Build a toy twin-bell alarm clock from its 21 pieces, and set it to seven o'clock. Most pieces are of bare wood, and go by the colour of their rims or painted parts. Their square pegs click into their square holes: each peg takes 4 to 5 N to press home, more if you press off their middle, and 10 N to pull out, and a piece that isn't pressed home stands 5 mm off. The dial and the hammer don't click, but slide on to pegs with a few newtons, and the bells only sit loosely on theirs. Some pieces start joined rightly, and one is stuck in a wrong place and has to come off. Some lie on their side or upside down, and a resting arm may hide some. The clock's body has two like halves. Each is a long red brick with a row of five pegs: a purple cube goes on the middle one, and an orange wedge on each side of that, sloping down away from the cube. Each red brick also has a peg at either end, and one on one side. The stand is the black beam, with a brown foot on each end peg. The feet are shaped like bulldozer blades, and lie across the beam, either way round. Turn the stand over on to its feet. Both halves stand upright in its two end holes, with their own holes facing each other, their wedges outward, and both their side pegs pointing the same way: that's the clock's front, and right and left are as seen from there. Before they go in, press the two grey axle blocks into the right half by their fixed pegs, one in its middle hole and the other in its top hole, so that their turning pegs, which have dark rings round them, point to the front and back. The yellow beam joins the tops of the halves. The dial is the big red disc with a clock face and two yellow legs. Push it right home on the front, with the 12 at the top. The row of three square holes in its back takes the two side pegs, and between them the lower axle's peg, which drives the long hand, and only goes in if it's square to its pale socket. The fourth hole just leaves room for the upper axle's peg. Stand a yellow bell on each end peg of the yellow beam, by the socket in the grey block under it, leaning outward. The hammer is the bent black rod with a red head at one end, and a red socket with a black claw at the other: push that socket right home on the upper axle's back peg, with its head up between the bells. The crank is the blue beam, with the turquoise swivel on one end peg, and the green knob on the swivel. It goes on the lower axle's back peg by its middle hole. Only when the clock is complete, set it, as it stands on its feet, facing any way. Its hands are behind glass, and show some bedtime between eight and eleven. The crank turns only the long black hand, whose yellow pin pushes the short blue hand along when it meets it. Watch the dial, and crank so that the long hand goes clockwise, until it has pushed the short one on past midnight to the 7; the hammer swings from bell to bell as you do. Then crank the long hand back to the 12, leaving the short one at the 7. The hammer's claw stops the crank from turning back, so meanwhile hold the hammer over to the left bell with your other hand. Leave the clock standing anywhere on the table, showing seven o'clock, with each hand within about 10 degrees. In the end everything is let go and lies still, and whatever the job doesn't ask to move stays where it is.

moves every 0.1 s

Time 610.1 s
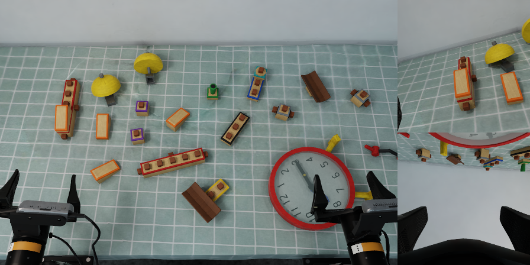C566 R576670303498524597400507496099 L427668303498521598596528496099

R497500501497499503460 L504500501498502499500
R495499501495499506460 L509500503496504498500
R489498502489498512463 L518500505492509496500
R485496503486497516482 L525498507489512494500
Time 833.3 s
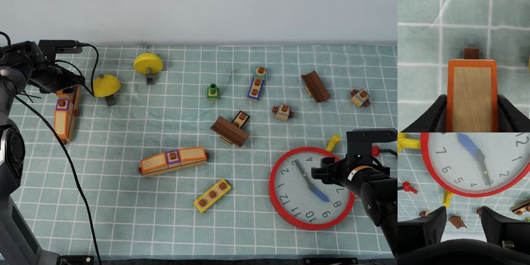C566 R577681313502585552400503499047 L417700372502597525600499497031

R502493502503500499500 L500498502
R502493503503500499500 L500498502
R502493503503500499500 L500498502
R502493502503500499500 L499498502
R502492503503500499500 L499498502
R502493503503500500500 L499499501
R503493502503500500500
R502493502503500500500
R502493503503500499500
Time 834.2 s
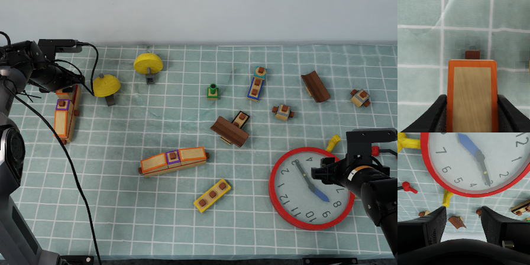C566 R577681313502586552400503498047 L416699373501597526600499497031

R502492503503500499500
R502493503503500499500
R502493503503500499500
R502492503503500499500
R503492503503501500500 L501500500
R503493503503501500500 L501502500
R502493503503500499500 L501502500
R502493503503500500500 L501503500
R502492503503500500500 L501504499
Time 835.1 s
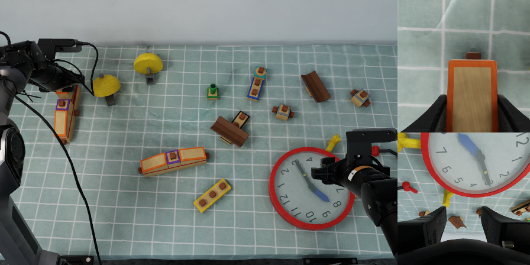C566 R577681313502586552400504498047 L416699373501596527600500497031

R502492503503500500500 L501505498
R502492503503500499500 L501506498
R502493503503500499500 L501507497
R502492503504501500500 L501508497
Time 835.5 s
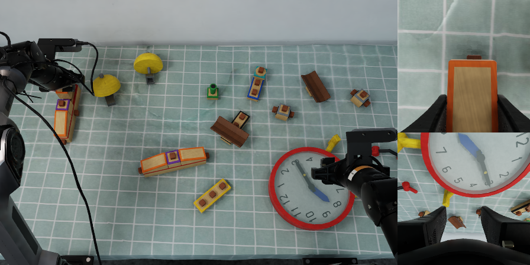C566 R577681313502586552400504498047 L416699373501596528600500497031

R502492503503501500500 L501510497
R502492503503500499500 L501509497
R502492503503500499500 L502509496
R502492503503500499500 L502509496
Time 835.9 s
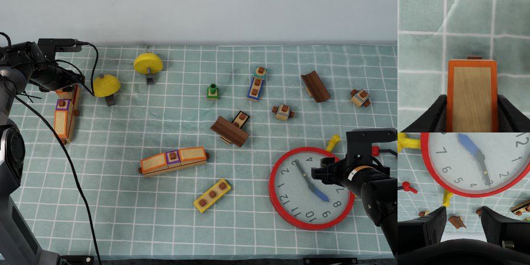C566 R577681313502586552400504498047 L416700374501596528600500497031

R503492503503501499500 L502509496
R503493503503501499500 L502508496
R502493503503500500500 L502508496
R502493503503500500500 L502508496
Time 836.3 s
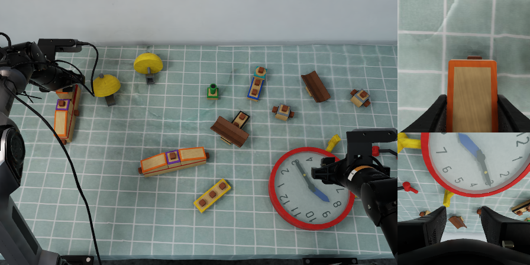C566 R578681313502585552400504499047 L416700374501596528600500497031

R502493503503500499500 L502508496
R502493503503500499500 L502508496
R502493503503500500500 L501507497
R502492503503500500500 L501506498
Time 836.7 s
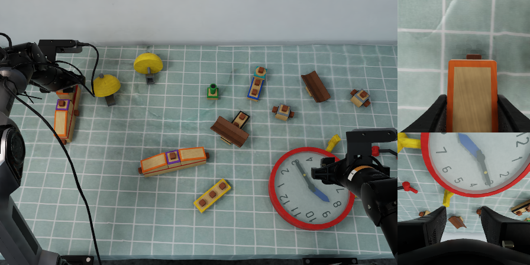C566 R577681313502586552400504498047 L416700373501596528600500497031

R502492503503500500500 L501506498
R502493503503500500500 L500505498
R502492503503500499500 L500505498
R502492503504500499500 L501506498
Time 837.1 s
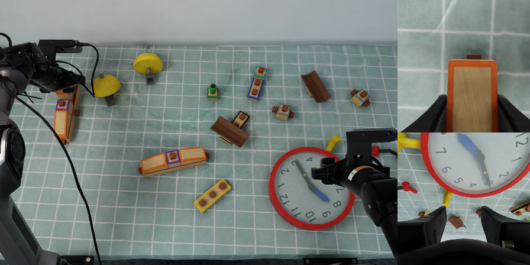C566 R577681313502586552400504498047 L416700373501596528600500497031

R502492503504501500500 L501506498
R503493503503501499500 L500505498
R502492503503500499500 L500506498
R502492503503500499500 L501505498
R502493503503500499500 L501505498
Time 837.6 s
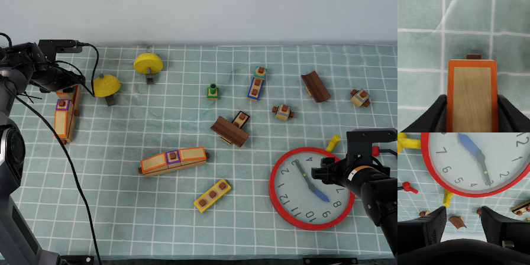C566 R578681313502586552400504499047 L416700373501596528600500497031

R502493503503500500500 L500506498
R502492503503500500500 L500505498
R502493503503500499500 L500505498
R502492503503500499500 L500506498
R502492503503501500500 L500506498
R502493503503501500500 L501507495
R502493503503500499500 L502508492496501499490
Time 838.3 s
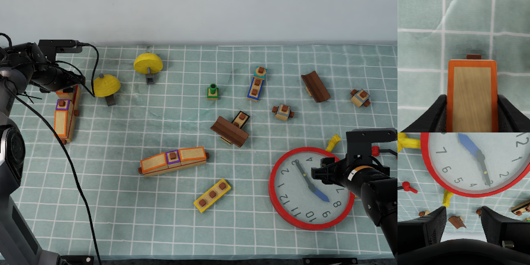C566 R577681313502586552400504498047 L416700373501596528600500497031

R502492503503500499500 L501508493496501499490
R502492503503500499500 L501508494496501499490
R503493503503500500500 L500508493496501499490
R503493503503500500500 L500508493496501499490
R502492503503500499500 L500508492496501499490
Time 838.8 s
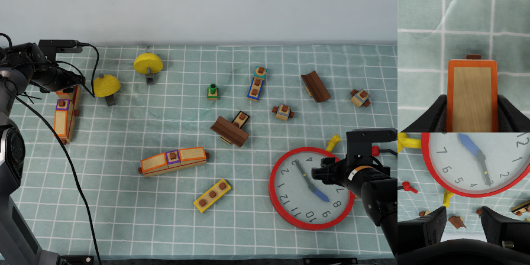C566 R578681313502586552400504498047 L416700373501596528600500497031

R501492503504500499500 L501508491496501499490
R502492503504501500500 L502508491496501499490
R502493503503501500500 L503508490496501499490
R502493503503500499500 L504508490496501499490
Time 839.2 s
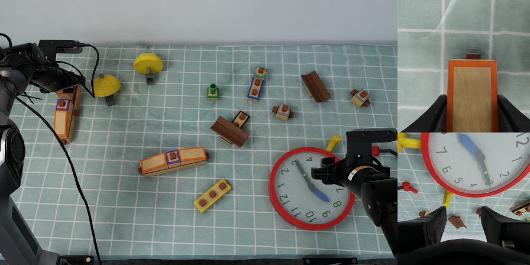C566 R577681313502586552400504498047 L416700373501596528600500496031

R502492503503500500500 L504508491496500499490
R502492503503500500500 L503508492496500499490
R501493503503500500500 L504508493496500499490
R502493503503500499500 L504508494496501499490
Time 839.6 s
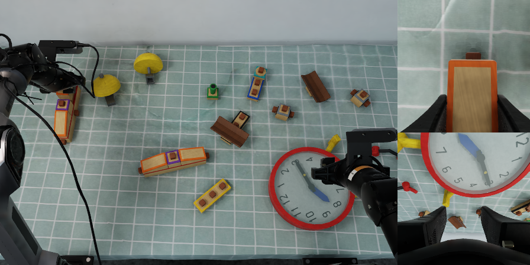C566 R577681313502586552400504498047 L416700373501596528600500496031

R502492503504500499500 L504508495496501499490
R502492503503501500500 L503508496496501499490
R502493503503501500500 L502508496496501499490
R502492503503500499500 L501508497497501499490
R502492503503500499500 L500508496497500499490
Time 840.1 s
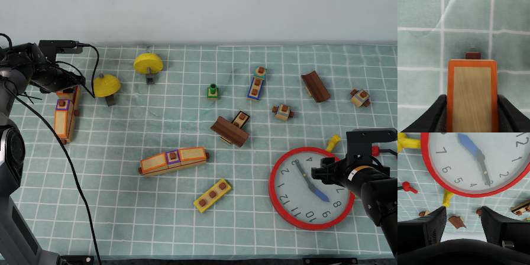C566 R577681313502586552400504498047 L416700373501596528600500496031

R502492503503500499500 L499507496497500499490
R502493503503500499500 L499508495497500499490
R502492503503500499500 L499508494497500499490
R503492503503501500500 L500508493497501499490
R503493503503501500500 L501507492497501499490
R502493503503500499500 L501508491497500499490
R502492503503500500500 L503508491497500499490
R502492503503500500500 L504508491496500499490
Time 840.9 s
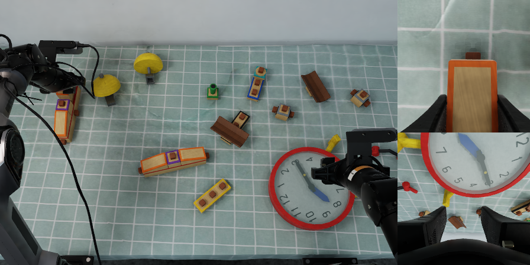C566 R577681313502586552400504498047 L416700373501596528600500496031

R502493503503500499500 L504508492496500499490
R502493503503501499500 L503508494496500499490
R502492503503501500500 L502508494496500499490
R502492503503501500500 L501508494496500499490
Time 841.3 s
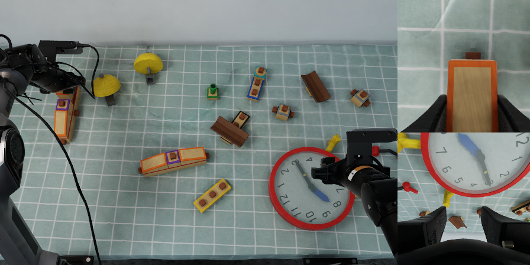C566 R578681313502585552400504499047 L416700373501596528600500496031

R502493502503500499500 L501508494496500499490
R501493502503500499500 L501508494496500499490
R502492503503500500500 L501508494496500499490
R502493503503500499500 L501508494496500499490
R502493502503500499500 L501507495497500499490
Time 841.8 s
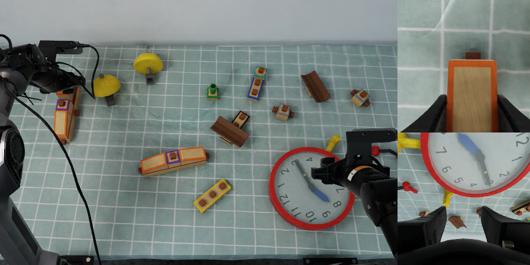C566 R577681313503585552400504499047 L416700373501596528600500496031

R502493502503500500500 L501507496497500499490
R503493503503500500500 L501506496497500499490
R502493503503500500500 L501506496
R502492503503500500500 L501506496
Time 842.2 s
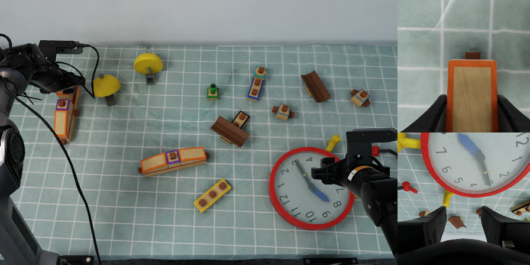C566 R577681313502586552400504498047 L416700373501596528600500496031

R502493502503500499500 L501506496
R502493503503500499500 L501506496
R502493503503500500500 L501506496
R502492503503500499500 L501506496
R502492503503500499500 L501506496
R502493503503501500500 L502506496
R502492503503501500500 L502506497
R502492503503500499500 L501506496
R502493503503500499500 L501506496
R502493503503500499500 L501506496
R502492503503500499500 L501506496
R502493503503500500500 L501506496
R503493503503501500500 L501506496
R502492503503500500500 L501506496
R502492503503500499500 L501506496
R502493503503500500500 L501506496
R502493503503501500500 L501500498499500500490
R502492503503501500500 L500494500500500500490
R502492503503501500500 L500493498
R501493503503500500500 L500491496
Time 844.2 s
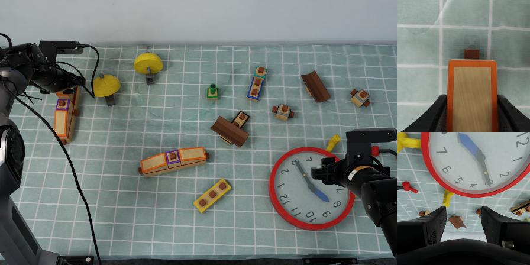C566 R577681313502586552400504498047 L417700372501596527600500496031

R502493503503500500500 L500492497
R502492503503500500500 L500494498
R502493503503501500500 L499495498
R502492503503501500500 L500496498
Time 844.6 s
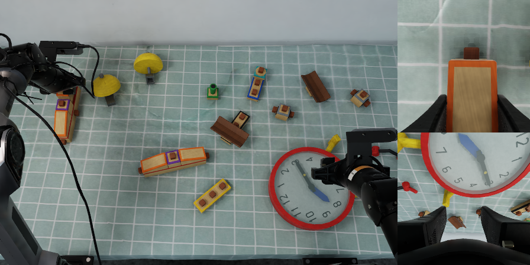C566 R577681313502586552400504498047 L417700372501597526600500496031

R502492503504501500500 L500495499
R502493503503500499500 L500495499
R502493503503500499500 L500495498
R502492503503500499500 L500495499
R502493503503500499500 L500496499
R502493503503500499500 L500496499
R502492503503501499500 L500495499
R502492503503501500500 L500495498
R503493503503501500500 L500496498
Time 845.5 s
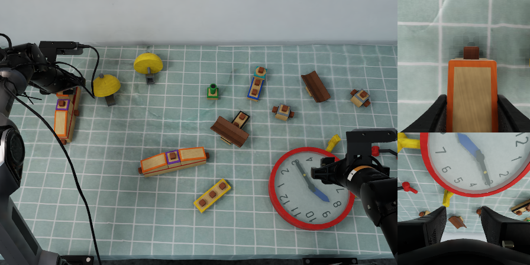C566 R577681313502585552400503499047 L417700372501597526600500496031

R503493502503500499500 L500496499
R502493502503500499500 L500495499
R502493503503500499500 L500495498
R502493503503500499500 L500495498
R503493502503500499500 L500495499
R503493502503500499500 L500496499
R502493502503500499500 L500495499
R502493503503500500500 L500495499
R502493503503500500500 L500496498
R502493503503500500500 L500495499
R502493502503500499500 L500496499
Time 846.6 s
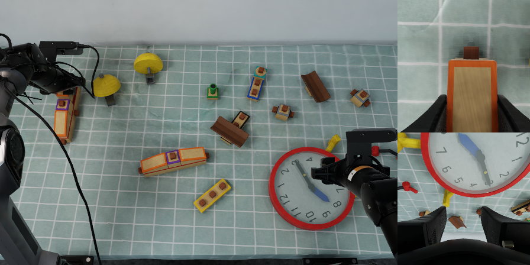C566 R577681313502585552400504498047 L417700372501597526600500496031

R502493502503500499500 L500496498
R502493503503500500500 L500495499
R502493503503500500500 L500496498
R502493503503500500500 L500496498
R502492503503500500500 L500496499
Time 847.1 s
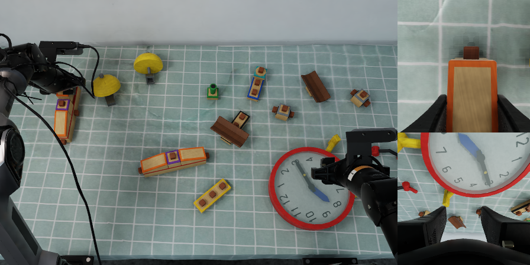C566 R577681313502586552400504498047 L417700372501597526600500496031

R502492503503500499500 L500495498
R502492503503500499500 L500496498
R502493503503501500500 L500496498
R503493503503501499500 L500495499
R502492503503501499500 L500496498
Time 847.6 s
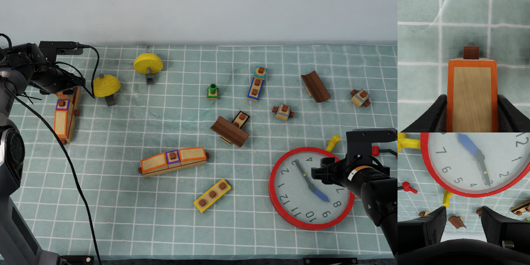C566 R577681313502586552400504499047 L417700372501597526600500496031

R502492503503500499500 L500496498
R503493502503500499500 L500495499
R503493502503500499500 L500496498
R502493503503500499500 L500496498
R502493503503500500500 L500495499
R502493502503500500500 L500496498
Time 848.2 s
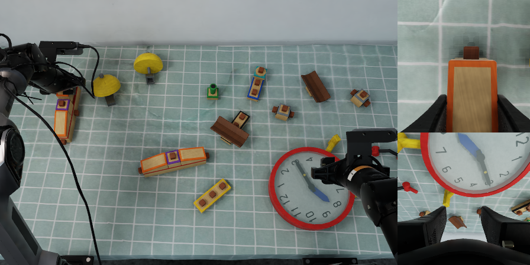C566 R577681313503585552400504499047 L417700372501597526600500496031

R502493502503500499500 L500496498
R502493503503500499500 L500496499
R502493503503500500500 L500495498
R502493502503500500500 L501496498
R502492503503500500500 L500495499
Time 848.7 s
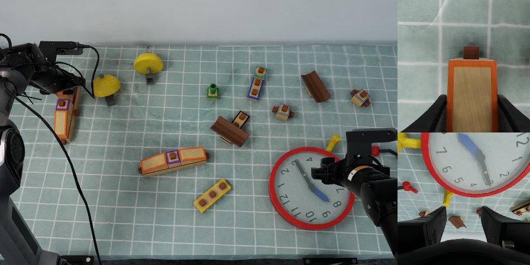C566 R577681313502585552400504498047 L417700372501597526600500496031

R502493503503500500500 L500494500
R502493503503500499500 L500493499
R502492503503500499500 L501491500
R502492503503500500500 L501492500
R503493503503500499500 L500493500
